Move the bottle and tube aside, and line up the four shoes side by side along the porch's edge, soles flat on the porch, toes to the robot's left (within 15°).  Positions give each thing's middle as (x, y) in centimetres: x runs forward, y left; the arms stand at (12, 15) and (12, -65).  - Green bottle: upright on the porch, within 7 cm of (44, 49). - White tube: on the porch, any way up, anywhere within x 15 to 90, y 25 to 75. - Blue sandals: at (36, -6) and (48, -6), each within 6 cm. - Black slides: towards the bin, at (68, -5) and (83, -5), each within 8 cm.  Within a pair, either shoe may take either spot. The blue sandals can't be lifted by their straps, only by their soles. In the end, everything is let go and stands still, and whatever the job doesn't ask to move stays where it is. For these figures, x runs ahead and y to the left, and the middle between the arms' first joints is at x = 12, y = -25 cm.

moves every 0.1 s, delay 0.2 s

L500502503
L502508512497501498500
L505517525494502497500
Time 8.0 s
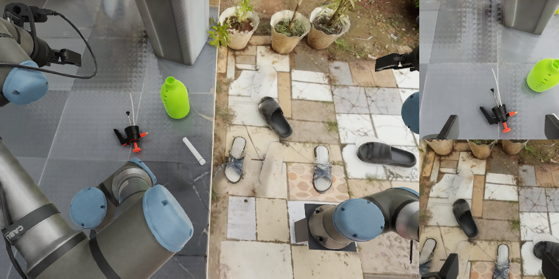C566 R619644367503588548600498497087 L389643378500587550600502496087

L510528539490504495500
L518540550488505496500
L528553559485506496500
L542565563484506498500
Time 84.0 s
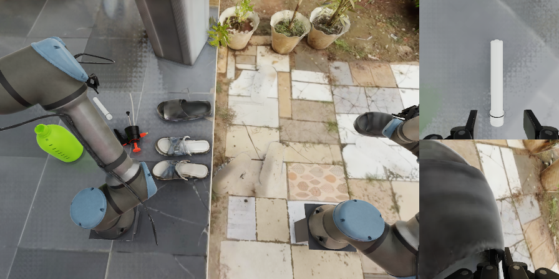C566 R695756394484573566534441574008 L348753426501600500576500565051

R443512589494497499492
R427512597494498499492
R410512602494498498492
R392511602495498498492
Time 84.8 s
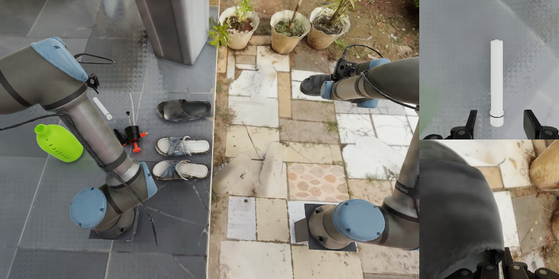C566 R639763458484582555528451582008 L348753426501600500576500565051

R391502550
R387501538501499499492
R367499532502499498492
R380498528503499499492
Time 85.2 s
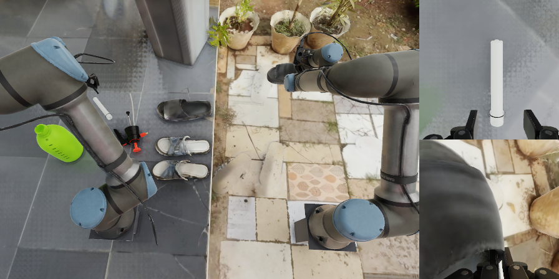C566 R602764475485583554527451583008 L348753426501600500576500565051

R381498515503500499492
R366497506504500500492
R379496505503499500492
R387495494503499501492
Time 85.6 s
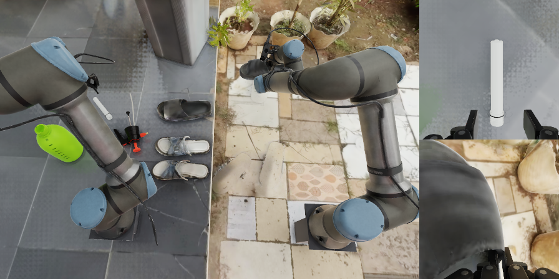C566 R558763484486581557525447581008 L348753426501600500576500565051

R379494485504499502492
R391494486504499502492
R405495480504499502492
R405494473504499502492
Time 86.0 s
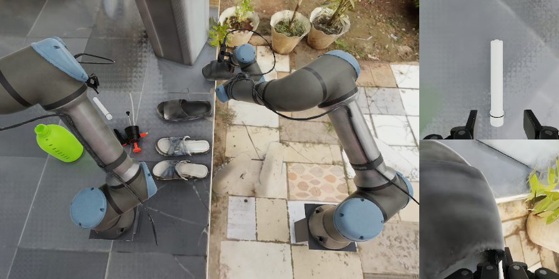C566 R511761481483578561525444579008 L348753426501600500576500565051

R378491462505499503492
R404493464504499503492
R430495471502500503492
R458498481
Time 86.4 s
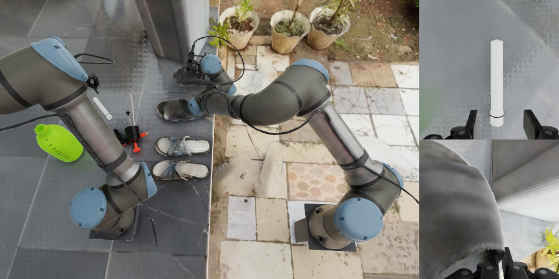C566 R475758471481574564526440576008 L348753426501600500576500565051

R482499492
R496500498
hold
hold
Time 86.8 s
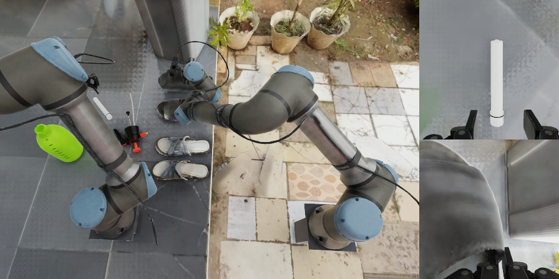C566 R461757464479573565527440575008 L348753426501600500576500565051

hold
R499505501501499500492
R499511501
R500515501
R500514500
R500514500
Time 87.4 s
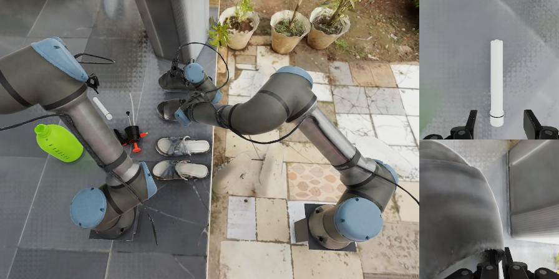C566 R461760464479572566526440575008 L348753426501600500576500565051

R499514501
R499513501
R499512501
R500510500
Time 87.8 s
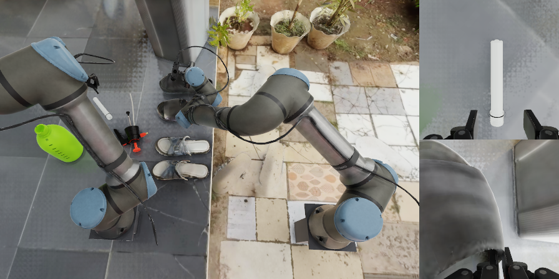C566 R461765464479572566526440575008 L348753426501600500576500565051

R500509500
R500507500
R500507501
R499504501
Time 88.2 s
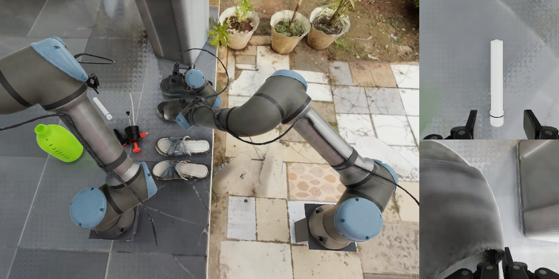C566 R461768464479572566526440575008 L348753426501600500576500565051

R500503501
R500501500501500500520
R500500500501500500520
R500500500500500500520
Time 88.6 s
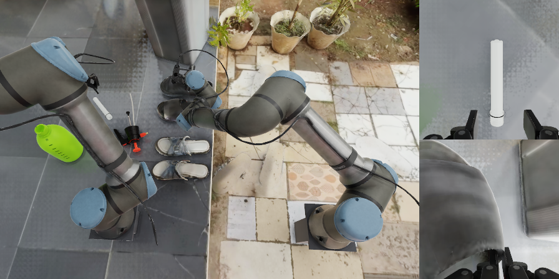C566 R461770464479572566526440575008 L348753426501600500576500565051

R500501499499500500511
R501497496
R503491493
R505480484
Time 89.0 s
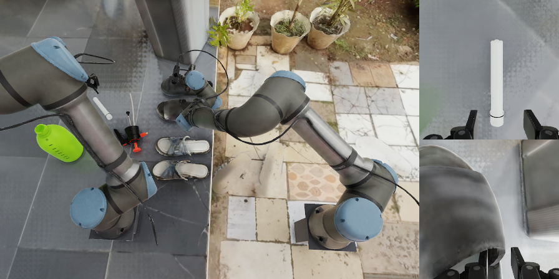C566 R461770464479572566526440575028 L348753426501600500576500565051

R506473478
R508464471
R510460467
R509453469
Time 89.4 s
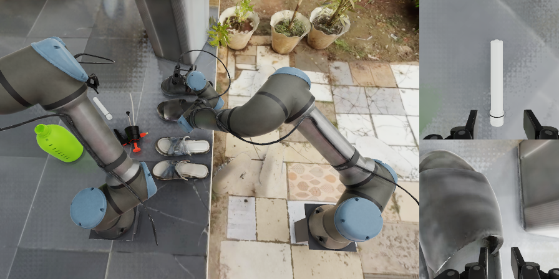C566 R463764458479573565526440575028 L348753426501600500576500565051

R508450475
R504454487
R501460494
R499477500
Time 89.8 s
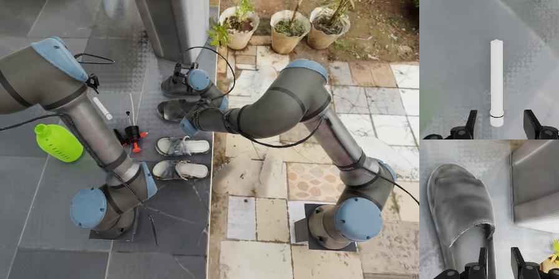C566 R466748448479572566527440575028 L348753426501600500576500565051

R499489500
R500498500
hold
hold
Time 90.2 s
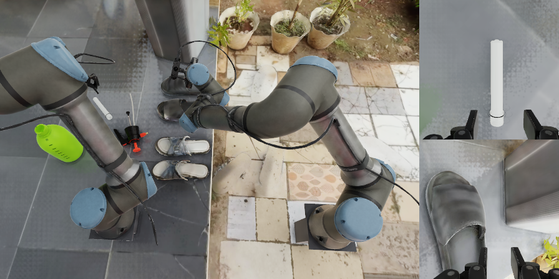C566 R466740447479572566527440575028 L348753426501600500576500565051

hold
hold
hold
hold
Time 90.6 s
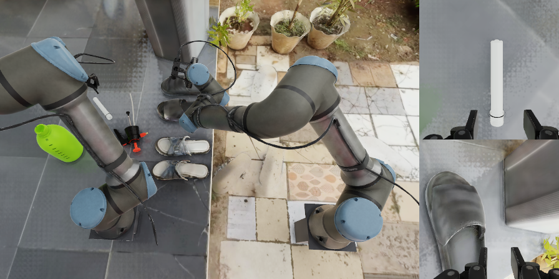C566 R466740447479572566527440575028 L348753426501600500576500565051

hold
hold
hold
hold
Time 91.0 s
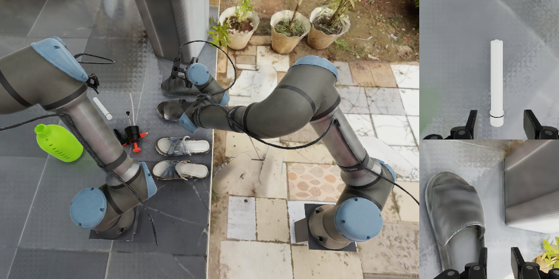C566 R466740447479572566527440575028 L348753426501600500576500565051

hold
hold
hold
hold
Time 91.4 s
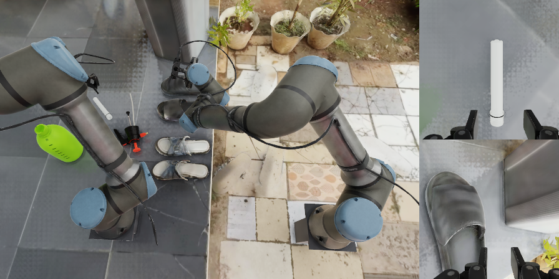C566 R466740447479572566527440575028 L348753426501600500576500565051

done
